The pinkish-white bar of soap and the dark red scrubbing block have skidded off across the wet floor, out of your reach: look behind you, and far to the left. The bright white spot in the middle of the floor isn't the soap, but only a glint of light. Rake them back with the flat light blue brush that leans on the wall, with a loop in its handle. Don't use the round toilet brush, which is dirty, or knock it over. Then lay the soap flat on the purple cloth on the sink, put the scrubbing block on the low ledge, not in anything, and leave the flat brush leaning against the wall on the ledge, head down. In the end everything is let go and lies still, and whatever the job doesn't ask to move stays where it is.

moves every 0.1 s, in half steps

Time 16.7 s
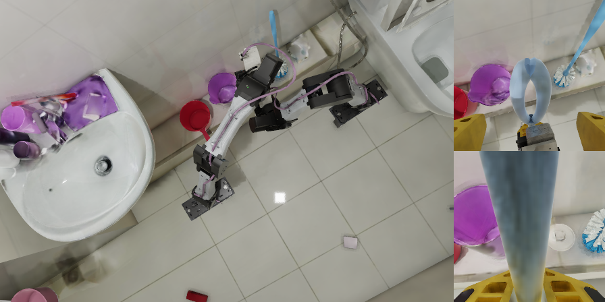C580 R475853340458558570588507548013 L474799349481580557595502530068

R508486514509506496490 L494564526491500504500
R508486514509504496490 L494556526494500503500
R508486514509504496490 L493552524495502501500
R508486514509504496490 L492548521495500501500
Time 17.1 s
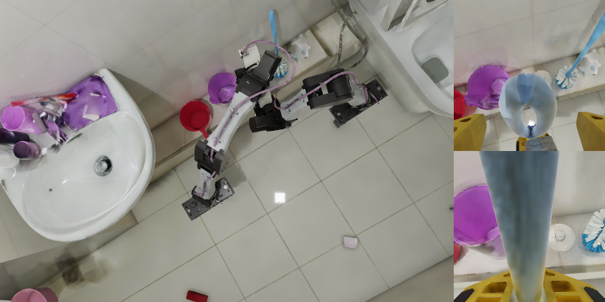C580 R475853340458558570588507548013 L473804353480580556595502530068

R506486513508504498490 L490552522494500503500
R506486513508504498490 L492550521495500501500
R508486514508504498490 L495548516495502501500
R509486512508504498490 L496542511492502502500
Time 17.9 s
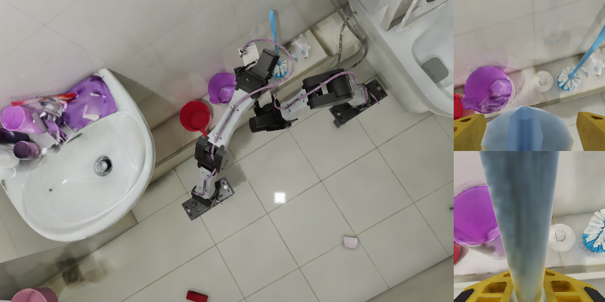C580 R475853340458558570588507548013 L472809355480581556595503530068

R508486514509504496490 L495494497499498502460
R508486514509504496490 L497492498501498503460
R508486514508504498490 L497494498502498501462
R508486514508506498490 L497494498502498501462
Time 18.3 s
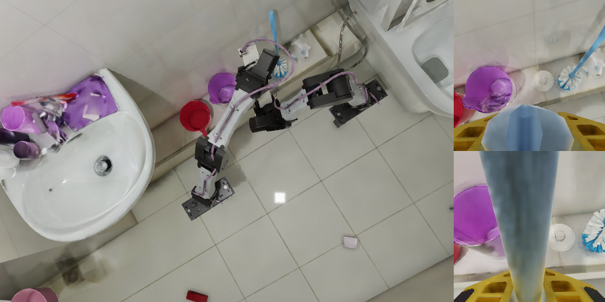C580 R475853340458558570588506548013 L472809355480581555595503530038

R508486514508504498490 L494494499502498501462
R506486513508504498490 L494494499
R508486514509504496490 L496494500
R507486511508504498490 L497494498
R507486511508504498490 L497494498
R506486513508504498490 L496494500
R508486514508506498490 L494494499
R508486514508506498490 L494494499
R506486513508504498490 L497494498
R508486514509504496490 L497494498
R508486514508504498490 L497494498
R507486511508504498490 L494494499
R507486511508504498490 L494494499
R507486511508504498490 L496494500
R508486514508506498532 L497494498
R508486514508506498532 L497494498
R506488513508504498524 L497494498
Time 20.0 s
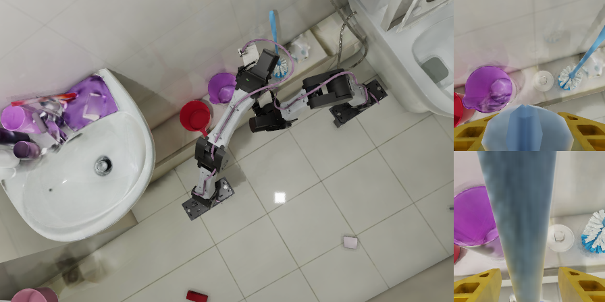C580 R475853340458558570588506547043 L472809355480581555595503530038

R507488511508504498500 L496494500
R506488510508504498500 L496494500
R506488510508504498500 L496494500
R521472492508504498500 L496494500
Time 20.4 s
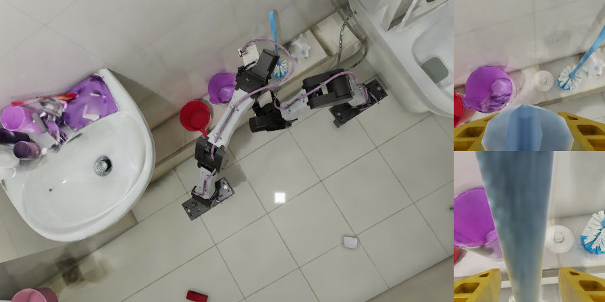C580 R475853340458557571588506547043 L472809355480581555595503530038

R535454472507502500500 L496494500
R547438456507502500500 L497494498
R562428474508498507500 L497494498
R576428505509498512500 L497494498
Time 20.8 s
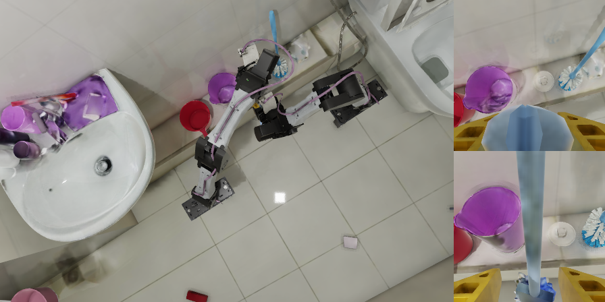C580 R479846332454556569586509550043 L472809355480581555595503530038

R586436527511498513500 L497494498
R580452545508496510500 L497494498
R567462551507494508500 L497494498
R564472561506492506500 L498496499
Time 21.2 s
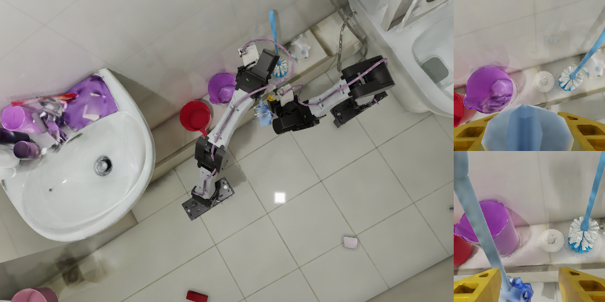C580 R492838337448552568584516552043 L471809355479581555595504530038

R551474571504494500500 L498496499
R539476576505494496500 L498496499
R530478575505492491500 L498496499
R519490546506490490500 L499496497
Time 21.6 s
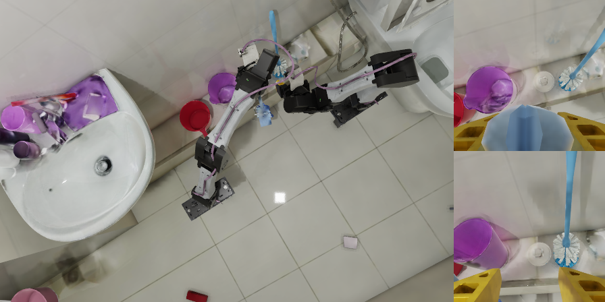C580 R501833352448549570584518550043 L471809355479581555595504531038

R511484544505486487500 L499496497
R507476548505484487500 L499496497
R510470559506486490500 L498496499
R512466555507480488500 L519500476499510497490
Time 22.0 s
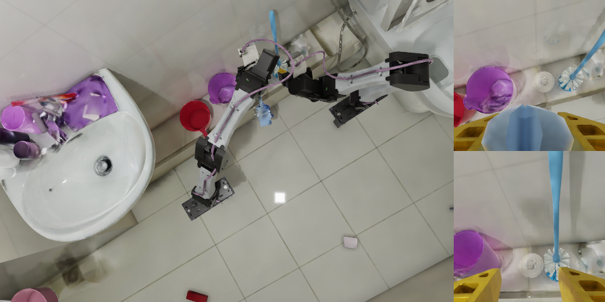C580 R503827362447548570584516552043 L471809355479581555595504531038

R508468549507474481500 L541506457499520497490
R510468550508472479500 L560506440500528493490
R505476531505474480500 L565496457503528490490
R503470527505472484500 L570498460505530487490
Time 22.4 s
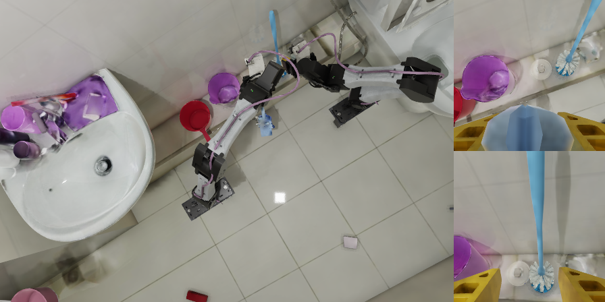C580 R506822371446549568581510558043 L477811346484582556598504521038

R505462531505472487500 L570504460505532487490
R512454542508472491500 L574514448503536488490
R506460529507474492500 L567508460502530489490
R504466516507472492500 L573506459503532488490
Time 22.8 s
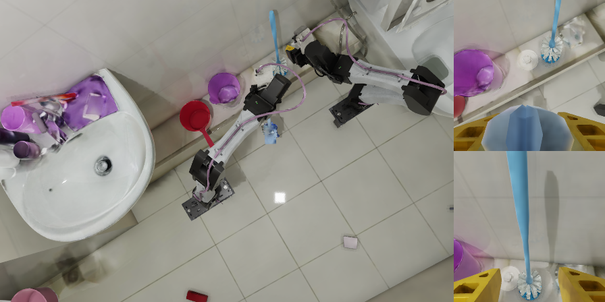C580 R509817379443549566577505563043 L485814338494582557600502508038

R505470512505472491500 L573508459504532486490
R512464519506474494500 L576516445504536486490
R508466514506480497500 L567510456503532488490
R504470505506480497500 L572508456504532486490
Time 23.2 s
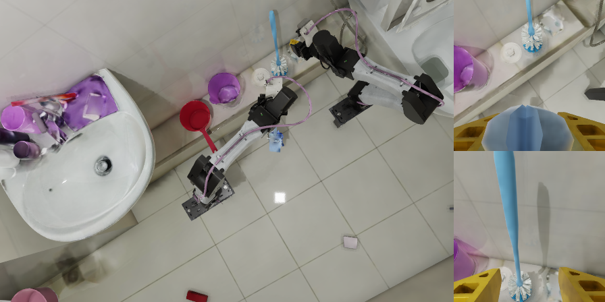C580 R512813383440549563573502568043 L493817329504582557600499494038

R500476500504480498500 L572508456504532486490
R504474505504484498500 L576514445504536486490
R502474504504488500500 L568508454503532488490
R497478498504488500500 L569508453502532485490
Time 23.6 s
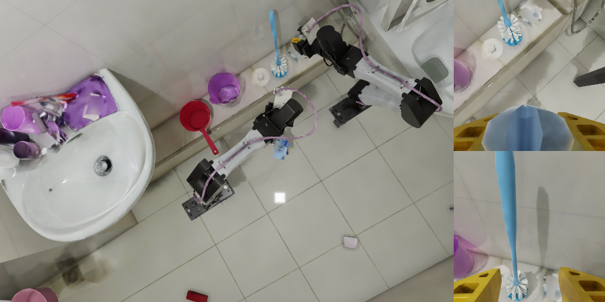C580 R514812384438549561570500571043 L500821321513582556598497481038

R494484494502490501500 L570508451505532484490
R495486497502492501500 L575512439505534484490
R497484498 L569508450504530486490
R496488500502496501500 L570506451502532485490
